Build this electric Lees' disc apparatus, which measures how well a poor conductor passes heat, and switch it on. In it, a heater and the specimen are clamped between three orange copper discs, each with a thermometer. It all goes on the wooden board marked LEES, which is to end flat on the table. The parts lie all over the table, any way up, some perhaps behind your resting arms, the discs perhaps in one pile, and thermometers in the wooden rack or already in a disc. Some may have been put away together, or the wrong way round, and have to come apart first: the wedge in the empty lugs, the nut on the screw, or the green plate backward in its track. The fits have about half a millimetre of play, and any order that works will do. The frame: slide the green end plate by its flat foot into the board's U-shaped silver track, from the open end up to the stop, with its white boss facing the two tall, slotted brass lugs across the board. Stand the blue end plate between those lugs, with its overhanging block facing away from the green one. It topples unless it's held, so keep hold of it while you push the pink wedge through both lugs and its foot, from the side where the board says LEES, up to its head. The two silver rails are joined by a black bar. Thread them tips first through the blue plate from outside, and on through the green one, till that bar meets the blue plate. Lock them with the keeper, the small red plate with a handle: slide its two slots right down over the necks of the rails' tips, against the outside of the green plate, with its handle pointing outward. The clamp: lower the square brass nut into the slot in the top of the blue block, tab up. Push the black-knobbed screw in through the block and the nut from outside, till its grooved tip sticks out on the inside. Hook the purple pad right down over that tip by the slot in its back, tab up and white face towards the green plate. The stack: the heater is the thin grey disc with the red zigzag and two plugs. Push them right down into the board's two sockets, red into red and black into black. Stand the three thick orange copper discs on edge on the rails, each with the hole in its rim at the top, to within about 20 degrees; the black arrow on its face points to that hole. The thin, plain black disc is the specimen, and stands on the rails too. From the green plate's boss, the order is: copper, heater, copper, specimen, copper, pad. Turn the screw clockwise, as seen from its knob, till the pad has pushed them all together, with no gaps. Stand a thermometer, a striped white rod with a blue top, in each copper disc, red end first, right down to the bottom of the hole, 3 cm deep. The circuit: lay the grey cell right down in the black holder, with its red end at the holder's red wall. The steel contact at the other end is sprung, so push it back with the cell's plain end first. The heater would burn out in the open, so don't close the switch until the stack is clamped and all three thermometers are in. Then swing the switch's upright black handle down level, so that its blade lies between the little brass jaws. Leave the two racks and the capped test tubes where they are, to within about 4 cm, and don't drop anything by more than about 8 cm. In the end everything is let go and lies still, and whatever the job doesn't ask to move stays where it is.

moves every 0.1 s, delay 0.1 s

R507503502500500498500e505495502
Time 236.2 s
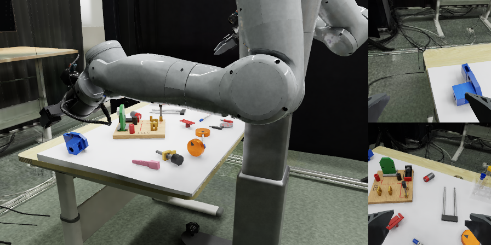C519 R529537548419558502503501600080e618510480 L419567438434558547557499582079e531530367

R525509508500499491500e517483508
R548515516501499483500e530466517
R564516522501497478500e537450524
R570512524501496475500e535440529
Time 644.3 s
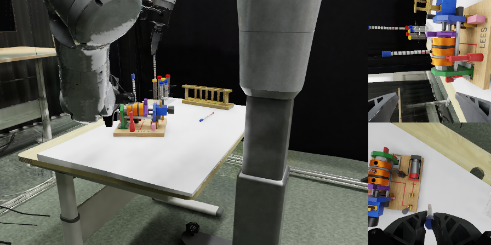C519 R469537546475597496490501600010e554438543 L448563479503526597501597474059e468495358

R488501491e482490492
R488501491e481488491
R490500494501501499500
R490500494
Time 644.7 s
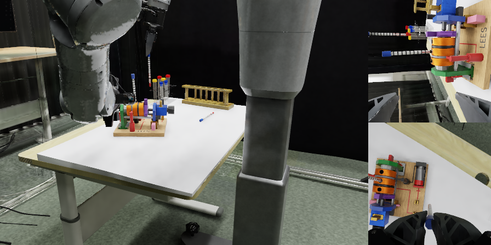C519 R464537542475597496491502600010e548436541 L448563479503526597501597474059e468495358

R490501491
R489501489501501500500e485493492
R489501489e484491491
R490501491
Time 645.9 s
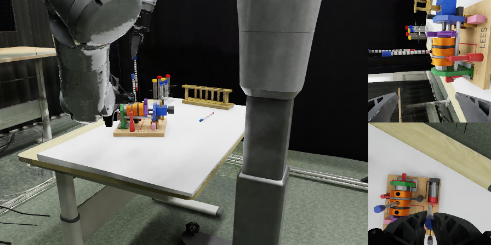C519 R453539528476597498496501600010e533432533 L448563479503526597501597474059e468495358

R492501487
R491501488501501500500
R493501487
R495501487500501501500
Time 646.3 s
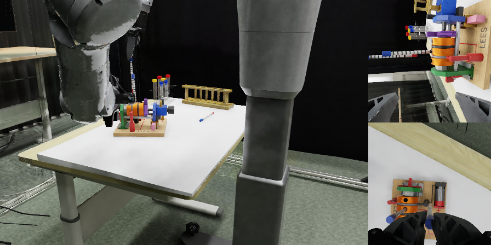C519 R451539524476597499497501600010e531432531 L448563479503526597501597474059e468495358

R497502488
R498502489e492495492
R497501489500501499500e492495491
R498501492
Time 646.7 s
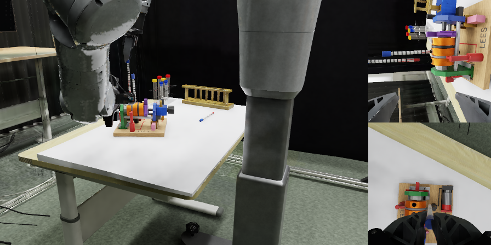C519 R450540519476597498499501600010e528431529 L448563479503526597501597474059e468495358

R498500495
R499501495
R499501494
R500501492
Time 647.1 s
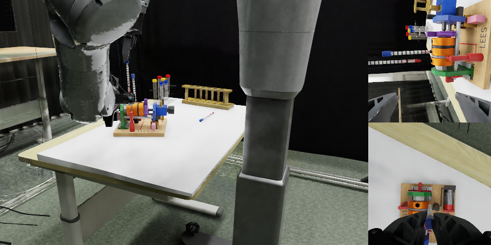C519 R449540518476597499499501600010e527431528 L448563479503526597501597474059e468495358

R500501493
R500500494
R499500495500501501500
R499500495
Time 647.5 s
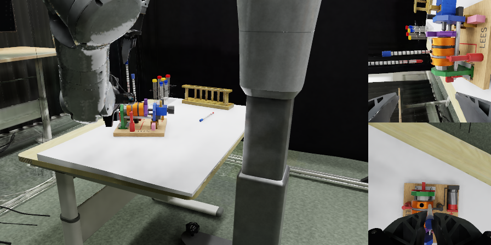C519 R449540516476597499500501600010e526431527 L448563479503526597501597474059e468495358

R500500495
R500500496
R500500496
R500499495
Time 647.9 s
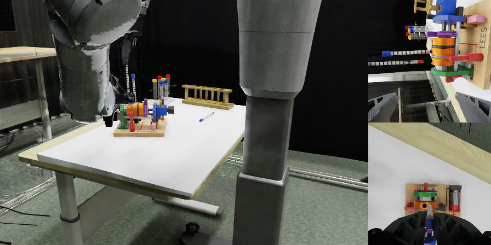C519 R450541514476597499500501600010e526431527 L448563479503526597501597474059e468495358

R500499495
R499500495
R500500495
R500500495500501500500
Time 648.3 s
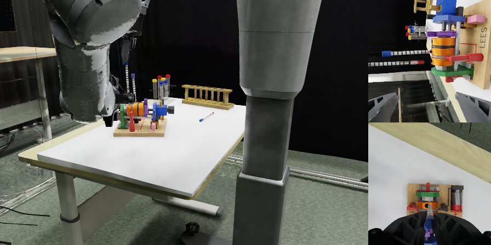C519 R450541512476597499501501600010e526430527 L448563479503526597501597474059e468495358

R500500496
R499499497
hold
hold
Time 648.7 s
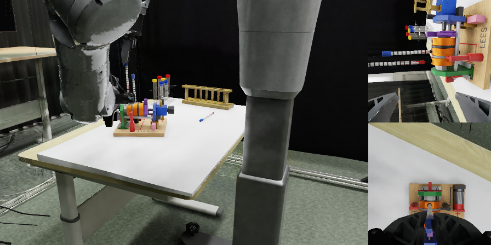C519 R450541512476597499501501600010e526430527 L448563479503526597501597474059e468495358

hold
R500501499
R501503500
R502503500
R502503500
R502504501501500500500
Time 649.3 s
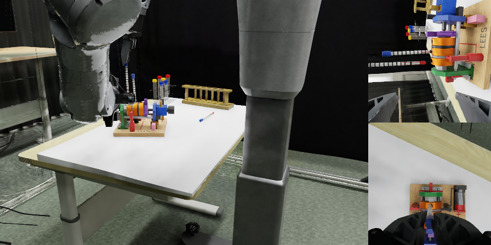C519 R450541511475597499501501600010e526430527 L448563479503526597501597474059e468495358

R502504501
R502505500
R501504501
R501504501
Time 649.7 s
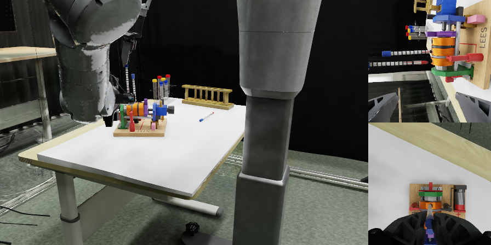C519 R450543511475597500501501600010e525431527 L448563479503526597501597474059e468495358

R501504501
R501504501
R501504502
R500505502
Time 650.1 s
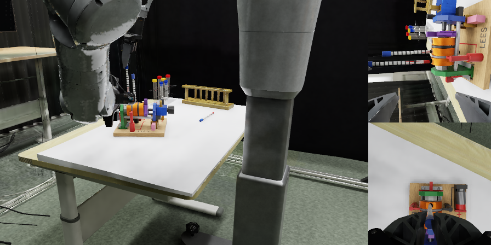C519 R450544511475597500501501600010e525432527 L448563479503526597501597474059e468495358

R500505501
R500505501
R500505501
R500505501
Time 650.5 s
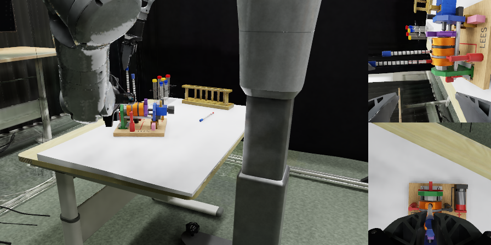C519 R450545511475597500501500600010e524432527 L448563479503526597501597474059e468495358

R500504501
R500504501
R500504501
R500504501
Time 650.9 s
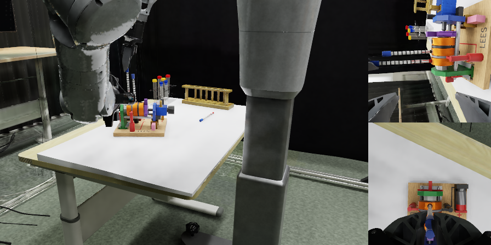C519 R450547511475597500501500600010e524433527 L448563479503526597501597474059e468495358

R500504501
R500505501
R500504500
R500504500
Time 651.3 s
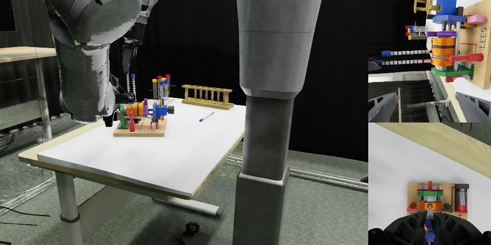C519 R450548511475597500501500600010e523434527 L448563479503526597501597474059e468495358

R500505501
R500505501
R500505501
R500504500
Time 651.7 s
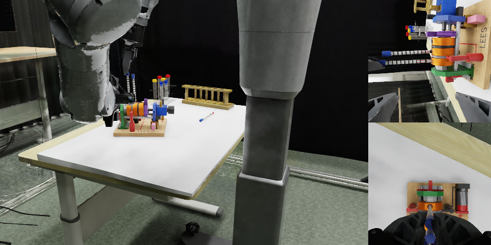C519 R450549511475597500501500600010e523435527 L448563479503526597501597474059e468495358

R500505500
R500505501
R500505501
R500505501
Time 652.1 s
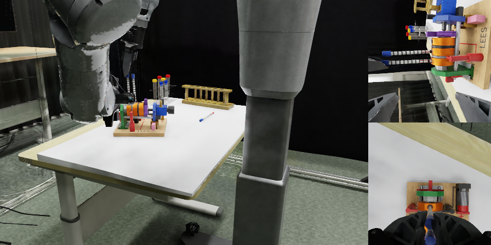C519 R450551511475597500501500600010e522436527 L448563479503526597501597474059e468495358

R500504500
R500503500
hold
hold
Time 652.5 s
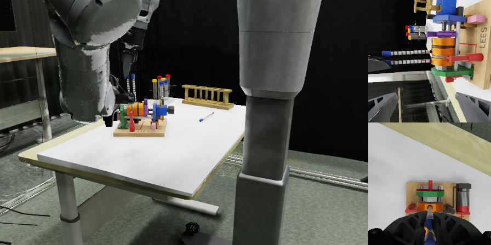C519 R450552511475597500501500600010e522436527 L448563479503526597501597474059e468495358

hold
R500501500500500500515
R500500500500500500515
R501496500500500500510
R502492500
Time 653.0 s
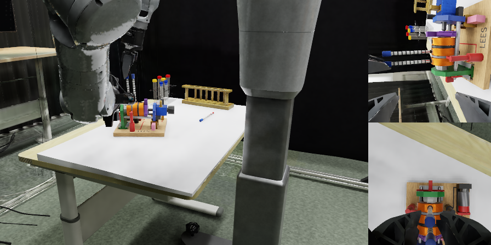C519 R450552511475597500501500600023e523436527 L448563479503526597501597474059e468495358

R504487501
R504484501
R505480501500500500527
R505477501500500500527
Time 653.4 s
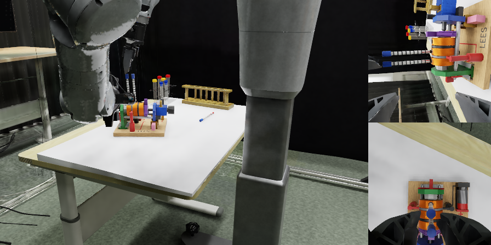C519 R452546511476597500501501600034e525433527 L448563479503526597501597474059e468495358

R503484502500500500516
R501494502
hold
hold
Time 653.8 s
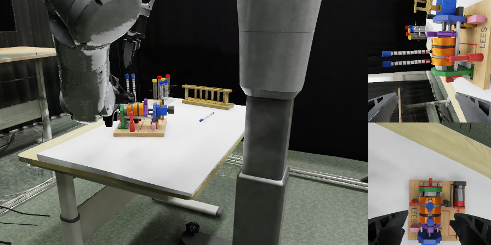C519 R453542511475597500501501600050e527430528 L448563479503526597501597474059e468495358

hold
R501499501e501499500
R500498505501500501500e503499501
R499496511502499502500e506498503
R500494517502499503500e509497505
R500491522502499503500e513496507
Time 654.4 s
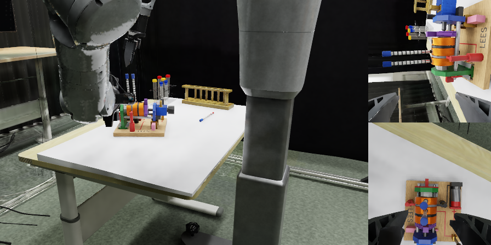C519 R453541515473596501499499600050e529429529 L448563479503526597501597474059e468495358

R501489527502498504500e516496508
R502488531503497505500e518495509
R504488534503497505500e521496510
R507487535503497504500e523497511
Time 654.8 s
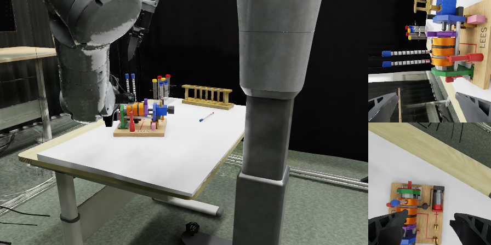C519 R454536528467594504494494600050e538428533 L448563479503526597501597474059e468495358

R510487537504497504500e526497511
R513487538504496504500e528498511
R517489537504495504500e531499511
R520490537503495503500e533501511
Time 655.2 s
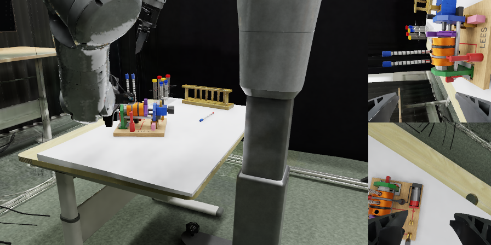C519 R459532541462592507488488598050e547427537 L448563479503526597501597474059e468495358

R524493534503494502500e534503510
R527495533503494502500e535505510
R531499528502493501500e536507509
R533502525502493500500e536510508
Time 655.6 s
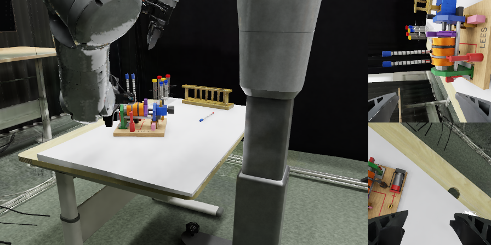C519 R470531554460591507477483596050e560429541 L448563479503526597501597474059e468495358

R535506521502493499500e535513507
R536509517501492498500e535516506
R537513512500492497500e533519505
R537516508500492496500e532521504
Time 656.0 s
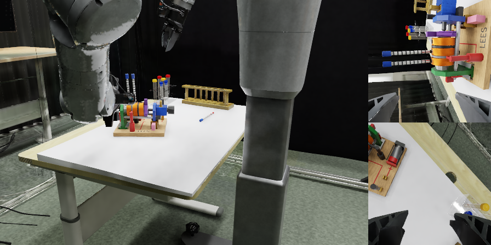C519 R485535562463593504464481592050e574435543 L448563479503526597501597474059e468495358

R536520503500491496500e530524503
R534522499500490496500e528526502
R533524494499490495500e526528501
R530525491498490495500e523529500
